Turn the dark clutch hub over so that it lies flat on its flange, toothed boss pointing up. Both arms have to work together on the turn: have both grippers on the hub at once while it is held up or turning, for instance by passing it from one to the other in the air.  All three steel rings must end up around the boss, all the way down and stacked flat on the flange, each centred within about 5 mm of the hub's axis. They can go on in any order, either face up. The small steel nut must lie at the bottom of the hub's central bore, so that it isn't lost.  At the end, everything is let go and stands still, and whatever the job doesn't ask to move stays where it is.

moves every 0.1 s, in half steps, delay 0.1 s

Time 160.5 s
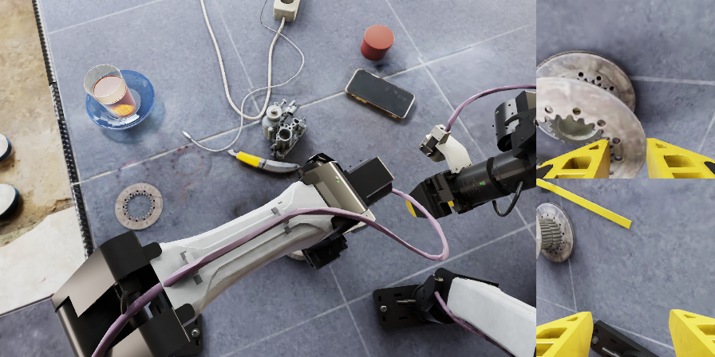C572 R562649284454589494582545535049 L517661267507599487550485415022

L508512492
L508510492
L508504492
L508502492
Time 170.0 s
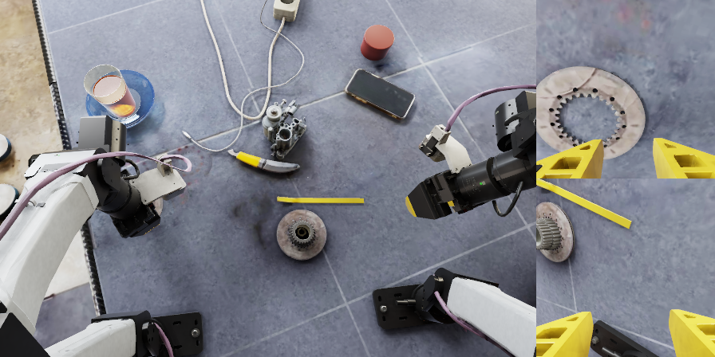C572 R562649284454589494582545535049 L437666283500600500560500420032

hold
L500502498500500500509
L500504498500500500509
L498510494500500500505
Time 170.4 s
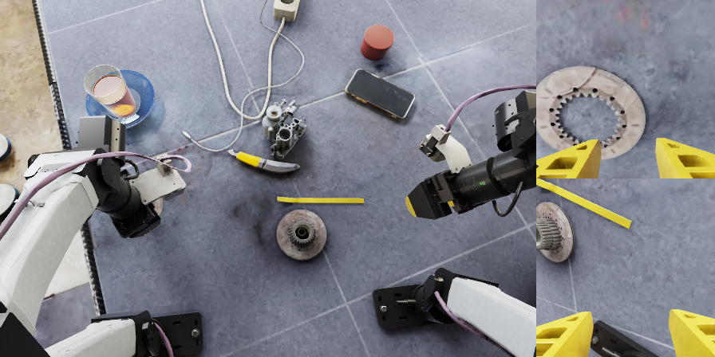C572 R562649284454589494582545535049 L437667283500600500560500420040

L499516490
L498520492
L500522496
L500522502
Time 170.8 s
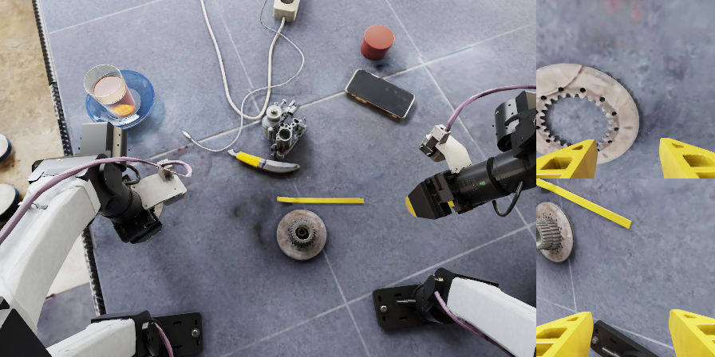C572 R562649284454589494582545535049 L437669281500600499560499420040

L500524504
L500524506
L500522506
L500518506
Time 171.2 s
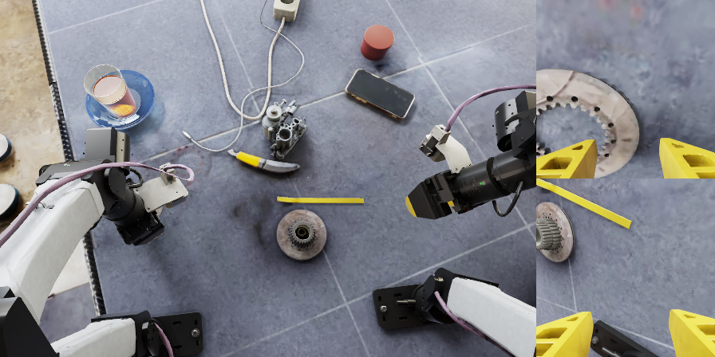C572 R562649284454589494582545535049 L437673281500600499560499420040

L500518504
L500518504
L500516504
L500512504
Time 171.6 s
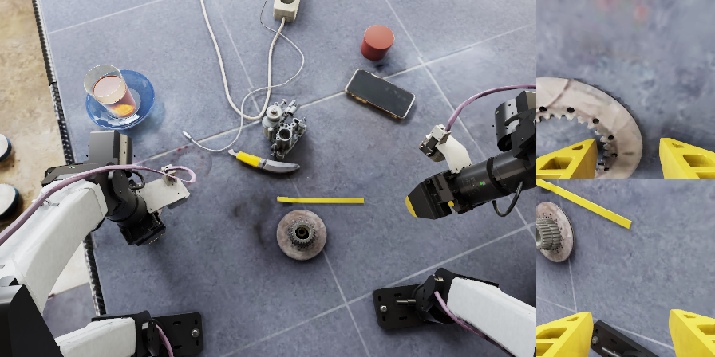C572 R562649284454589494582545535049 L437675281500600499560500420040

L500514502
L500514500
L500514500
L500514500
L500512500
L500512500
L500514500
L500514500
L500514500
L500514500500500500495
L500514500500500500495
L500512500500500500491
L500514500500500500491
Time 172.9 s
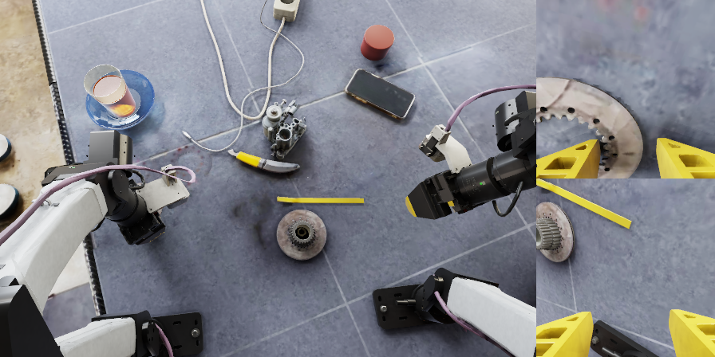C572 R562649284454589494582545535049 L437675281500600499559500420034

L500512500500500500491
L500514498500500500491
L500514498500498500491
L500514498500498500491
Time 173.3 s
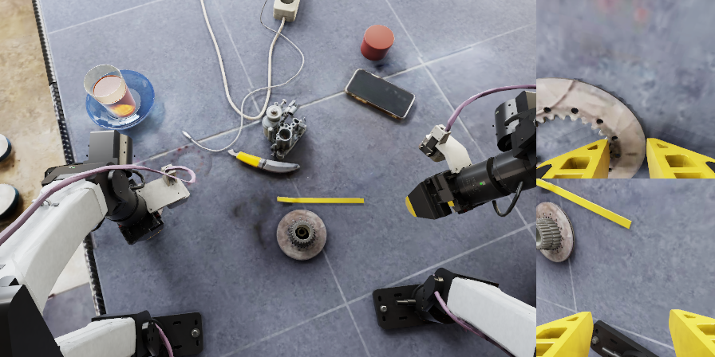C572 R562649284454589494582545535049 L437675281500600500559500419023

L500514498500498500491
L500514498500498500495
L500514498500498500495
L500514498500498500495
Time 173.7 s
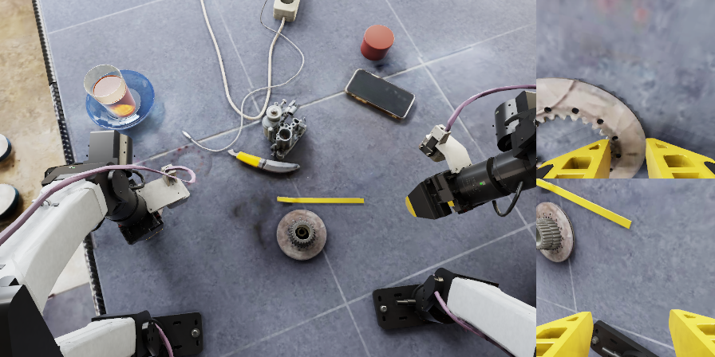C572 R562649284454589494582545535049 L437675281500600500559500419022

L498514498500498500506
L500514498
L500514498
L500512498
L500512498
L500502498
L500494498
L500470500
L498448502
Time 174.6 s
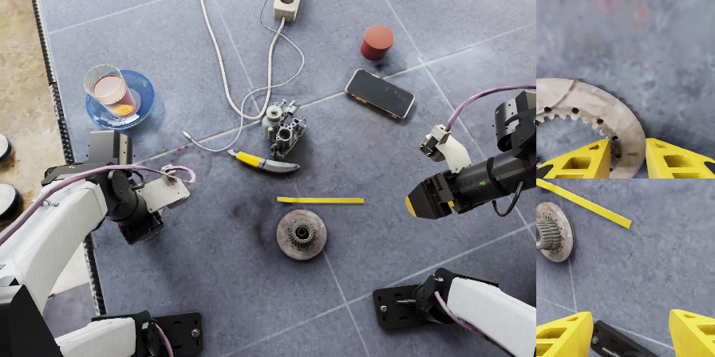C572 R562649284454589494582545535049 L437675281500600499559499419022

L502422502
L508406504
L524414495502500500500
L541430484
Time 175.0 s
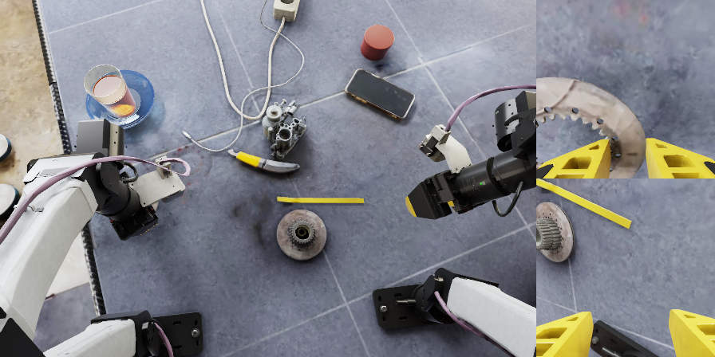C572 R562649284454589494582545535049 L437664283500600502559502419022

L563454475492500498500
L575468474492498498500
L583476478494496498500
L589478481496494496500
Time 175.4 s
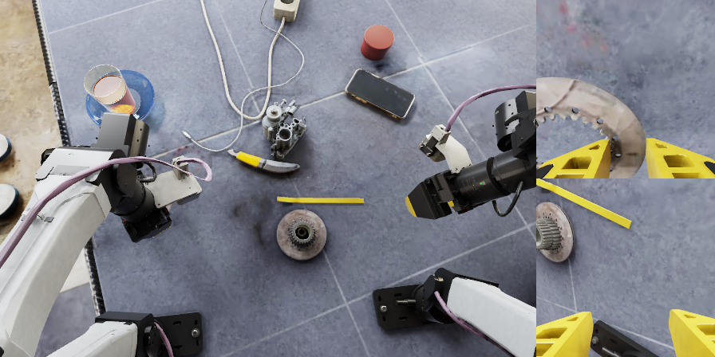C572 R562649284454589494582545535049 L448660279499600497554498416022

L591478485498492494500
L593480487498490494500
L595484487496490492500
L595486487496490494500
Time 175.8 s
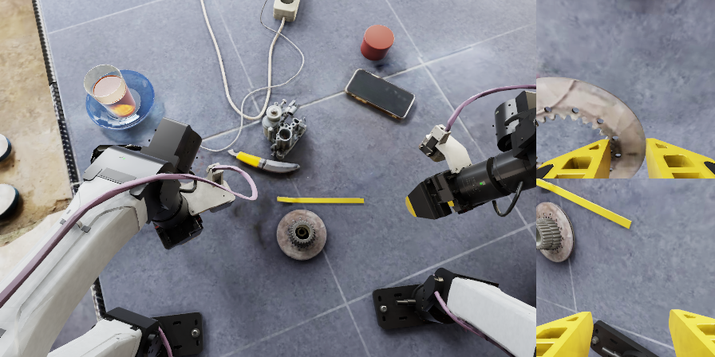C572 R562649284454589494582545535049 L462658276500600496552496414022

L595488485494490494500
L597486485494490494500
L597486485494490492500
L597486483494490492500
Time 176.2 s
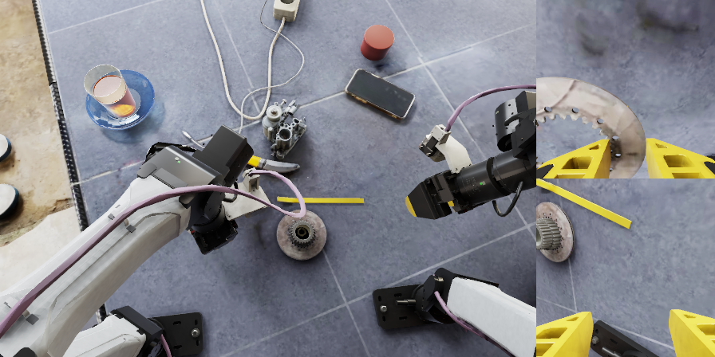C572 R562649284454589494582545535049 L477658273502600493550493414022

L597486483494490492500
L599488483494492492500
L599488483494492494500
L601488483494494494500
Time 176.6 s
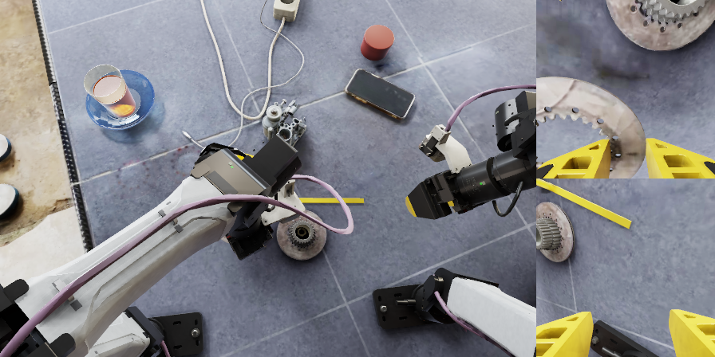C572 R562649284454589494582545535049 L491658270503599490549490414022

L601488483494494492500
L599488483494494492500
L593488481494494494500
L585488482494494494500
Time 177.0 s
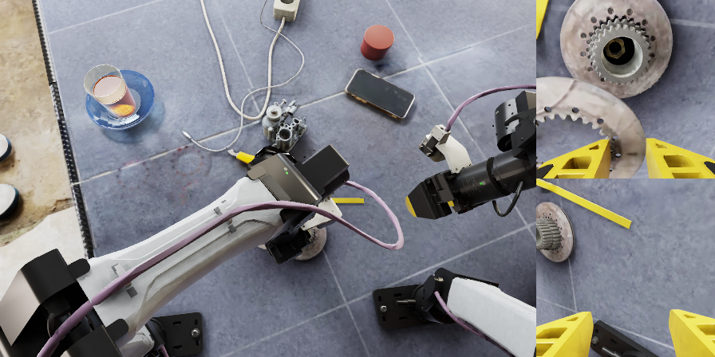C572 R562649284454589494582545535049 L506657268505599488548487413022

L565490485494494496500
L551494485494494496500
L541498486494494498500
L535498488496496498500
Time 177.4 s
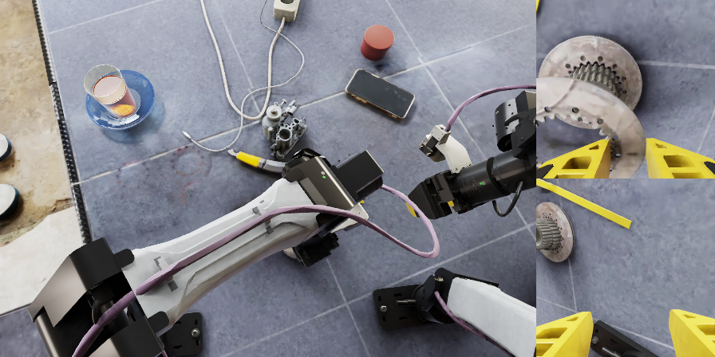C572 R562649284454589494582545535049 L514658267507599487549485414022

L529504489
L522506491
L520504495
L518508495
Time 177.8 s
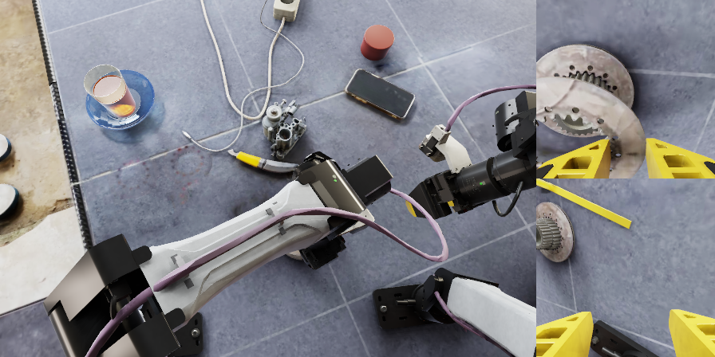C572 R562649284454589494582545535049 L516659266506599486549485414022

L516512495
L514512493
L511516491
L509518490
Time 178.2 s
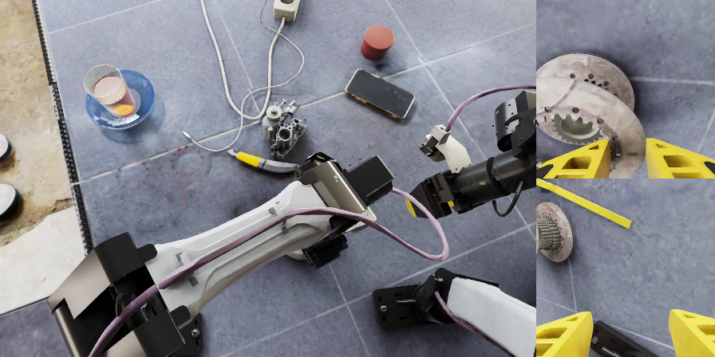C572 R562649284454589494582545535049 L517660267508599487549485414022

L509514490
L511512491
L509508490
L509506490
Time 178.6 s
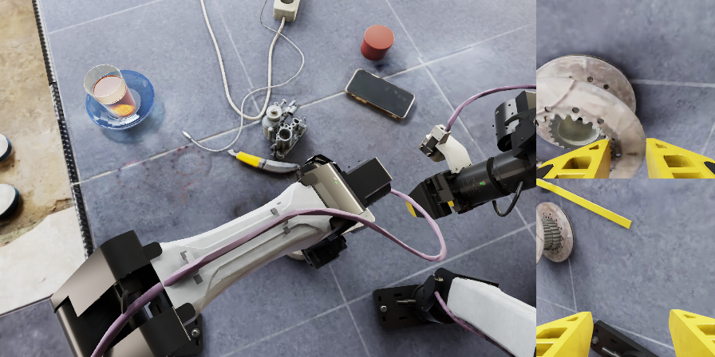C572 R562649284454589494582545535049 L517662267508599487549485414022

L509504490
L509504490
L509504490
L509504490
L509504490
L509502490
L507502490
L504500494
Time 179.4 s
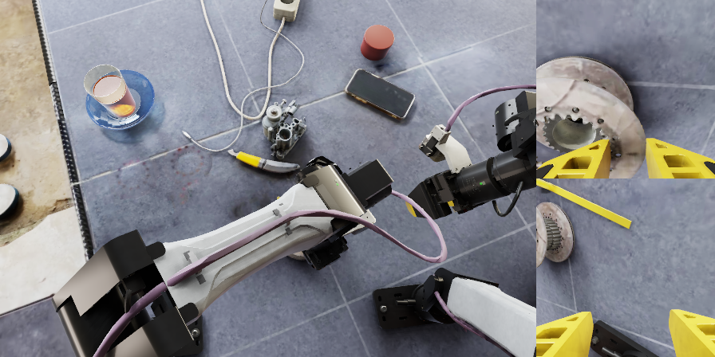C572 R562649284454589494582545535049 L518662266508599486549484415022

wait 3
L502500498
L502502498
L502504500
L502508500
L502512500
L500516500
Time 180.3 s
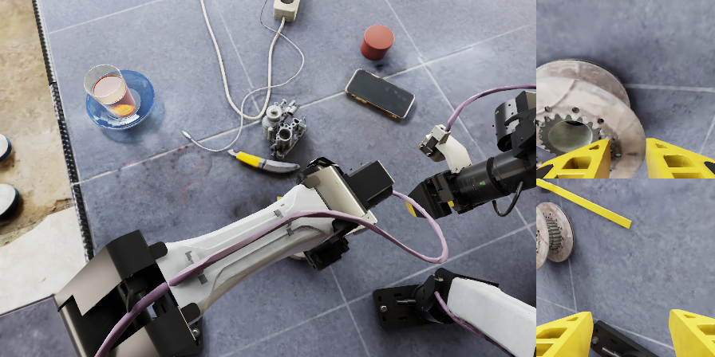C572 R562649284454589494582545535049 L518663266508599486550484415022

L500518498
L500518500
L502512500
L502508500
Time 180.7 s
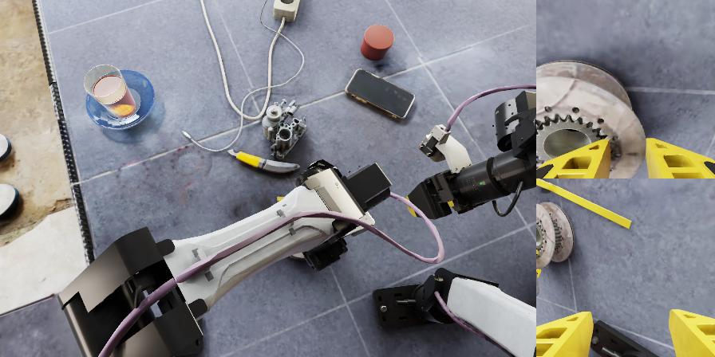C572 R562649284454589494582545535049 L518665266508599486550484415022

L502504500
hold
hold
hold
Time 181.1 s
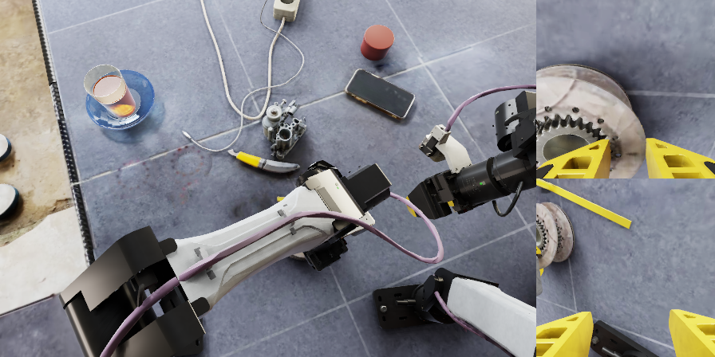C572 R562649284454589494582545535049 L518665266508599486550484415022

L498502498498500500514
L500502498498500500513
L500502500500500500508
hold
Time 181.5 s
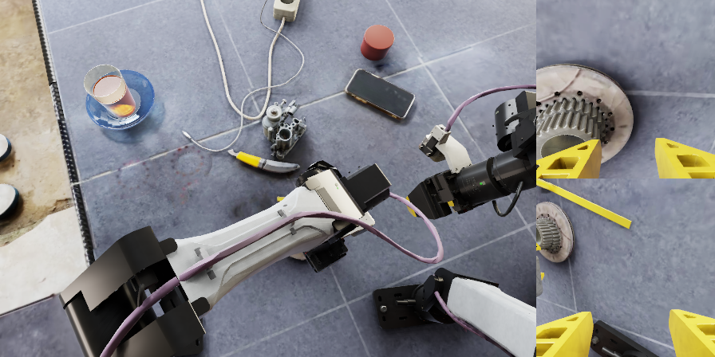C572 R562649284454589494582545535049 L518666266509599486550483415035

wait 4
L498498500
L498494500
L496480500
L496468500
L486446501504500500500
L480424505510500497500
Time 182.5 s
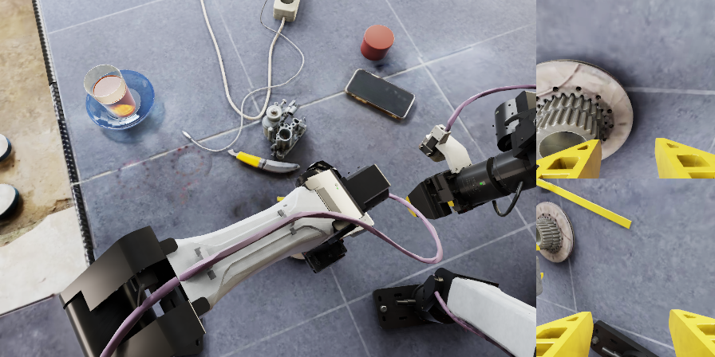C572 R562649284454589494582545535049 L517665265507599484550483415035

L466408508518500495500
L453398512524500491500
L441402513528500493500
L429414510528498497500
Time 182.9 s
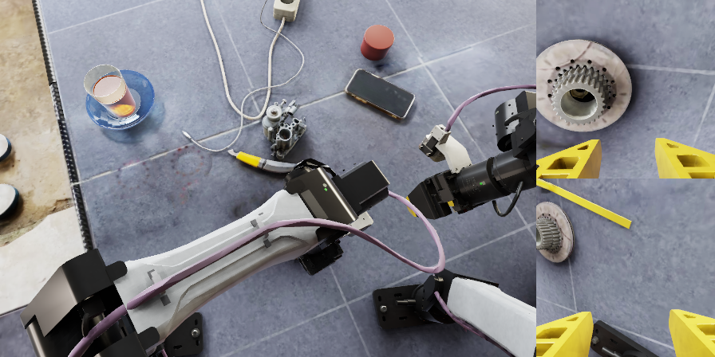C572 R562649284454589494582545535049 L513652265512599493549488414035

L429432510526498501500
L435442513524498501500
L451458513520500501500
L463468512516502501500
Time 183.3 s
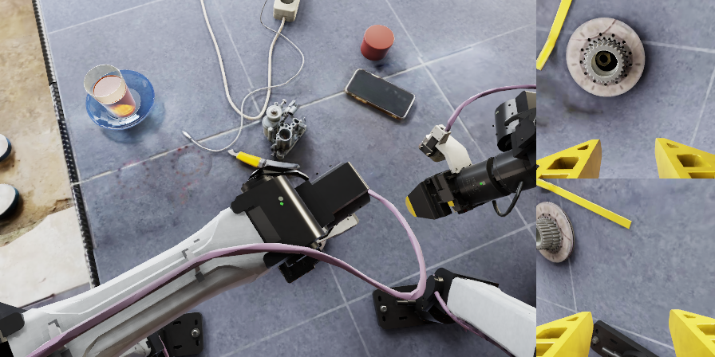C572 R562649284454589494582545535049 L505644265513599502551495414035

L475478511510502503500
L481484509508502502500
L485484509508500500500
L487484509508500498500
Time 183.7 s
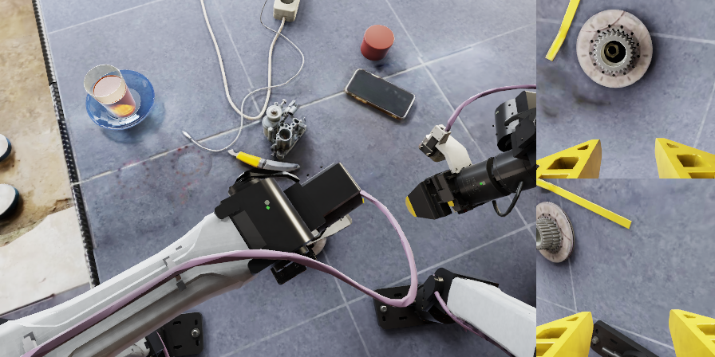C572 R562649284454589494582545535049 L504643266511599504550497414035

L489484509508500498500
L489484509508500498500
L489482509508500498500
L489484509506500498500
L491484510506500498500
L491484510506500498500
L491482510506500498500
L491482510506500498500
L491482510506500498500
L491482510506500498500
L491484510508500498500
L493484510508502496500
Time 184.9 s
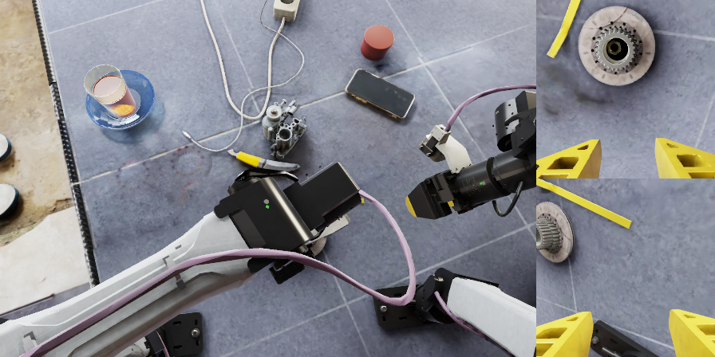C572 R562649284454589494582545535049 L503644266510599504551498414035

L496482508506502496500
L498484508506502496500
L496484508506500496500
L498486506506500496500
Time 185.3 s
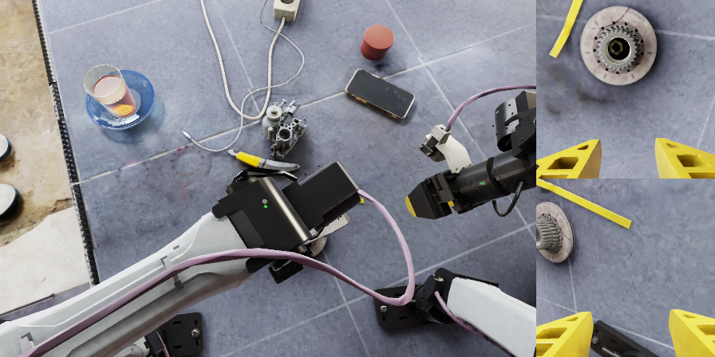C572 R562649284454589494582545535049 L503643266511599504550498414035

L498486506506500496500
L498486506506500496500
L498486506506500496500
L496486506506500496500
L498486506
L498492506
L498496504
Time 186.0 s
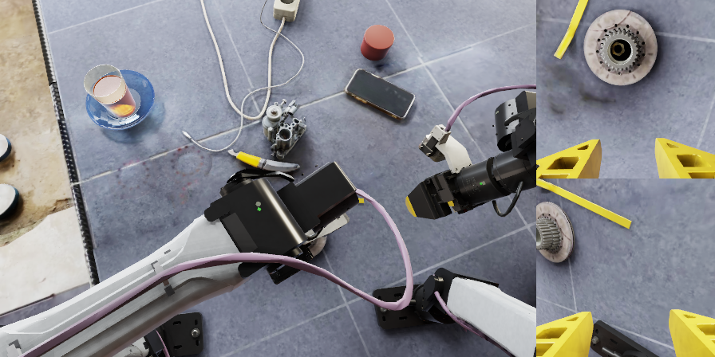C572 R562649284454589494582545535049 L502642266512599506550499414035

L498498504
L498498504
L500498504
L498498504
L498498504
L498498504
L498498504
L498498504
L498498502
L500498502
hold
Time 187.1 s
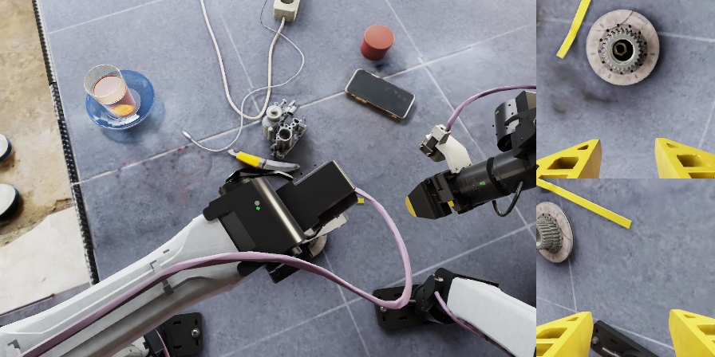C572 R562649284454589494582545535049 L502642267512599507550500414035

hold
hold
hold
hold
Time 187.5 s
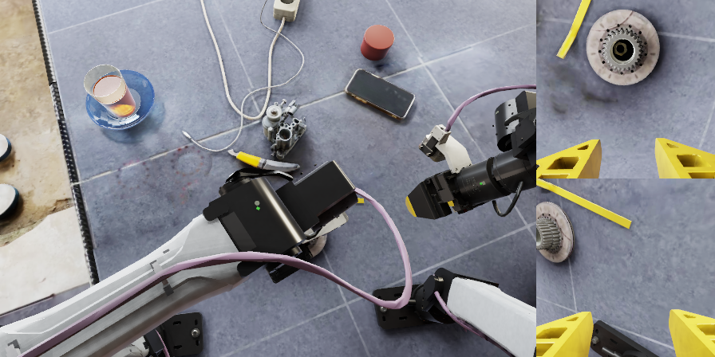C572 R562649284454589494582545535049 L502642267512599507550500414035

done
